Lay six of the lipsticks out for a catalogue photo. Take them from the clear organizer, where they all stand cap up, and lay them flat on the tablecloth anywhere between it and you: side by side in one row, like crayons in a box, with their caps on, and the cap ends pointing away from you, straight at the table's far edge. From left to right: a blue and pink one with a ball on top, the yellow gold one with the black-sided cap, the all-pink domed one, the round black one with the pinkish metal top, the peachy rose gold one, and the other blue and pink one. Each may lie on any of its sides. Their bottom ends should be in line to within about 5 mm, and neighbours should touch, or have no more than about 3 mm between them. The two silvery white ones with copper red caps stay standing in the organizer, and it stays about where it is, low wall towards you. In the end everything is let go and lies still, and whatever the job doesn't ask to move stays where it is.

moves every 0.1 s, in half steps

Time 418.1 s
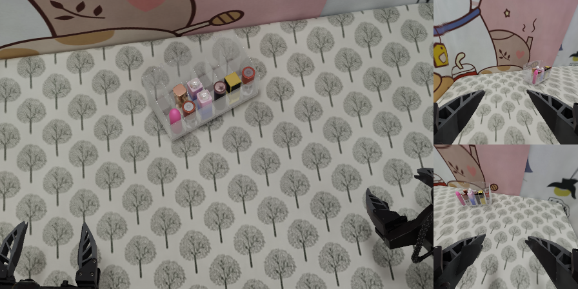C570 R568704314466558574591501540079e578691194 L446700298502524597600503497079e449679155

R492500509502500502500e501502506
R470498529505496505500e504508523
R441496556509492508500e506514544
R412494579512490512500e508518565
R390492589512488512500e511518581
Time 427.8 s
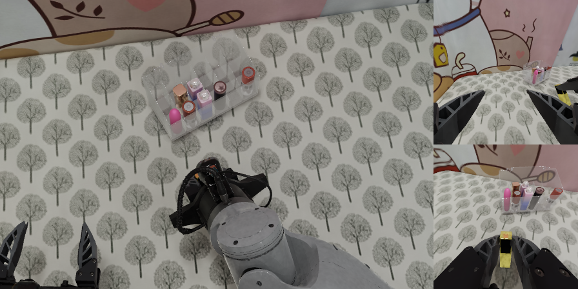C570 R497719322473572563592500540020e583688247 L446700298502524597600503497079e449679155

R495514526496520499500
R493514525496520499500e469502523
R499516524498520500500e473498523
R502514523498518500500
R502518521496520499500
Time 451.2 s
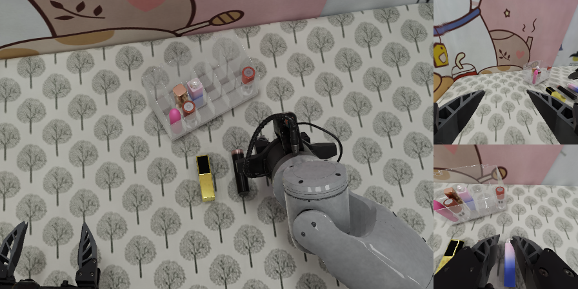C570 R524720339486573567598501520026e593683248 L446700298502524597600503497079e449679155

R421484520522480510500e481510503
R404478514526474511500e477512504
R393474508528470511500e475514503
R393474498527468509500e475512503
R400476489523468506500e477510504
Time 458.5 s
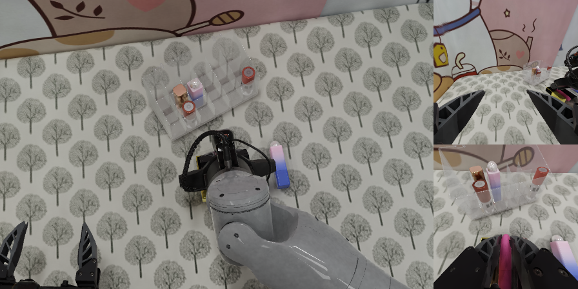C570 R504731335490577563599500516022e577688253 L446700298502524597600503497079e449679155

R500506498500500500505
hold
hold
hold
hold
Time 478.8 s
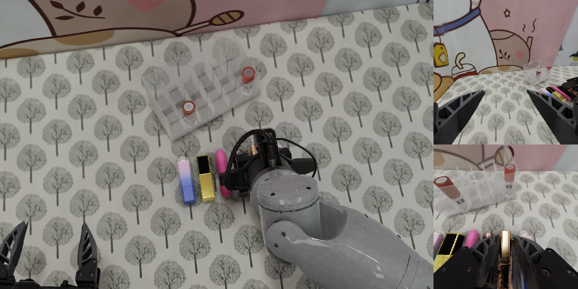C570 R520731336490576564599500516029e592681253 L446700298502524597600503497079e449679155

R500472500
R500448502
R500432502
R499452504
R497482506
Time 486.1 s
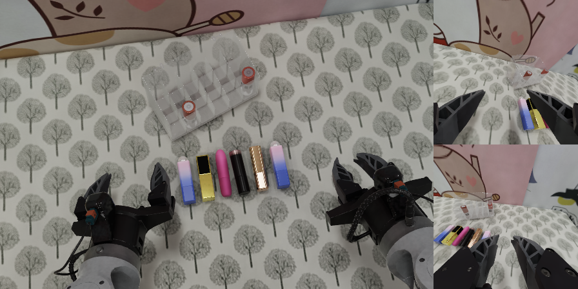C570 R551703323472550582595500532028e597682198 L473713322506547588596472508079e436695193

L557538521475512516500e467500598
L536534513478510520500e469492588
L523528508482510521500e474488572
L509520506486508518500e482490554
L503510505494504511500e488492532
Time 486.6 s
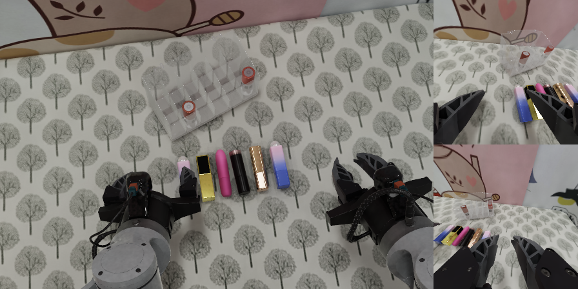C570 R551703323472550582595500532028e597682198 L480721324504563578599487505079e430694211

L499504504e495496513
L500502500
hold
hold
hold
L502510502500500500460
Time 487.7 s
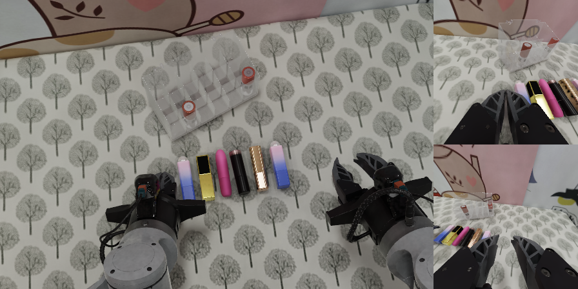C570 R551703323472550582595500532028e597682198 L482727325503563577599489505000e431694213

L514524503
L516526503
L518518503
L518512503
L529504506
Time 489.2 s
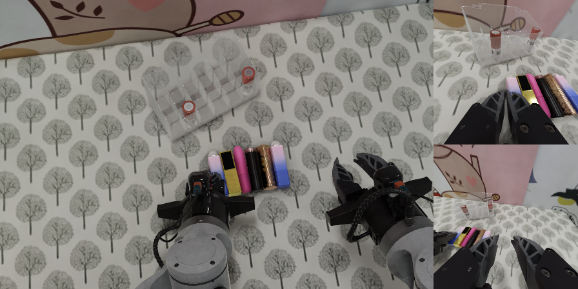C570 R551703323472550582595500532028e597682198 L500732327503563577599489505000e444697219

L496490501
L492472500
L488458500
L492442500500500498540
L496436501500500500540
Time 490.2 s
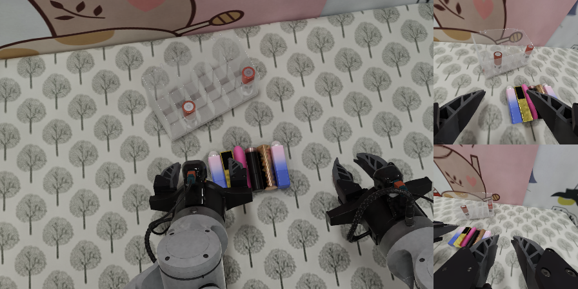C570 R551703323472550582595500532028e597682198 L498720327504563577599489504078e444697219

hold
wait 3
L494500499500498498500e500502492
L472496495503498494500e491504472
L443492487506498491500e482506444
L408490479507494493500e472504420
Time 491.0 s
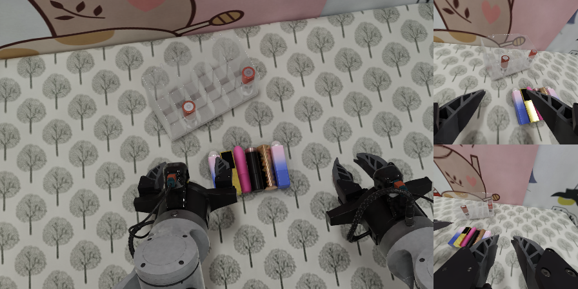C570 R551703323472550582595500532028e597682198 L491717326506560580599485505078e442697212

L386486468509494496500e469498403
L374478458512496502500e465488392
L368470447511498508500e462478389
L379462439510502514500e463470393
L393458439508504520500e467464404
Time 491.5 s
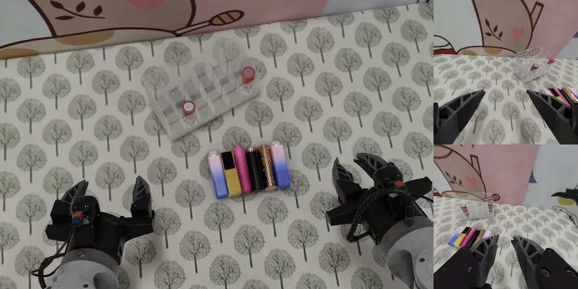C570 R551703323472550582595500532028e597682198 L461709315503552586600490502078e434693188

L419462442505506519500e470462421
L446468453503506517500e477466441
L469480470502506511500e487478463
L488494486e495490485
L495502495
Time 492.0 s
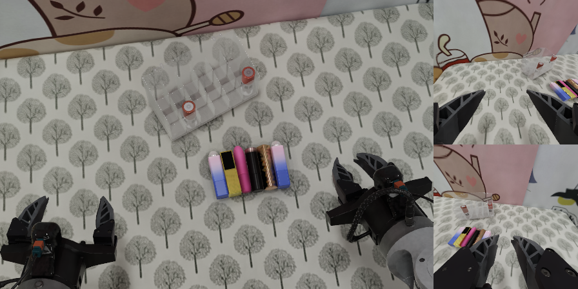C570 R551703323472550582595500532028e597682198 L452703308502550587600500498078e429687176

hold
hold
hold
hold
hold
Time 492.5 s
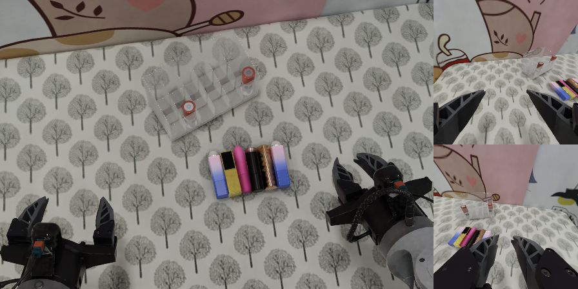C570 R551703323472550582595500532028e597682198 L452703307502550587600500498078e429687176

hold
hold
hold
hold
hold
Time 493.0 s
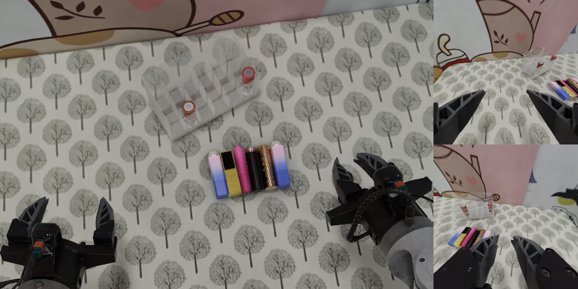C570 R551703323472550582595500532028e597682198 L452703307502550587600500498078e429687176

hold
hold
hold
hold
hold
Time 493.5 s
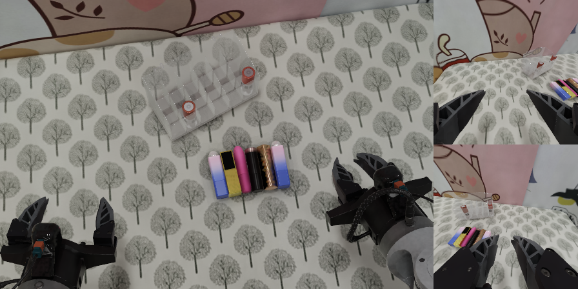C570 R551703323472550582595500532028e597682198 L452703307502550587600500498078e429687176

done
